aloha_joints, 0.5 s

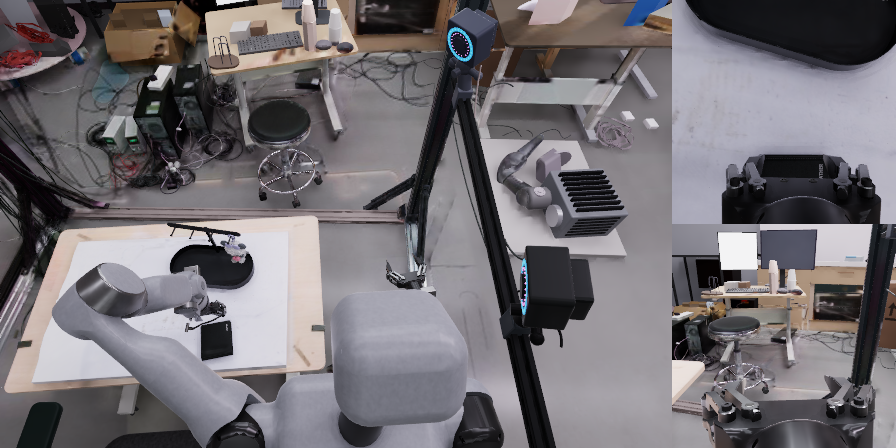R joints -77 80 32 116 7 -24 -8, 535 -208 136, 95 15 -27, 16 -99 2, 88. L joints 110 47 -27 -103 -149 20 -10, 403 411 51, 13 2 -99, 14 -99 0, 67. Camera -107 46 1307, 56 -4 -83, -7 -100 0
[1.912, 0.826, -0.464, -1.806, -2.592, 0.341, -0.179, 0.76, -1.352, 1.393, 0.564, 2.017, 0.118, -0.427, -0.135, 1.00]

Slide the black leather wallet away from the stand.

[2.047, 0.804, -0.546, -1.735, -2.570, 0.313, -0.189, 0.78, -1.352, 1.393, 0.564, 2.017, 0.118, -0.427, -0.135, 1.00]
